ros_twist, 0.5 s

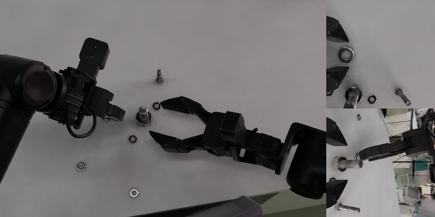R 478 13 42, 48 83 -29, 87 -50 0, 67. L 523 132 33, 17 -10 -98, -50 -86 0, 48. Camera 158 59 1033, 33 -6 -94, -17 -98 0

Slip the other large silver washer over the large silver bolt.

right_twist: {linear: {x: 0.019, y: 0.028, z: -0.007}, angular: {x: 0.00, y: -0.01, z: 0.00}}
right_gripper: {position: 0.051}
left_twist: {linear: {x: 0.000, y: 0.000, z: 0.000}, angular: {x: 0.00, y: 0.00, z: 0.00}}
left_gripper: {position: 0.048}
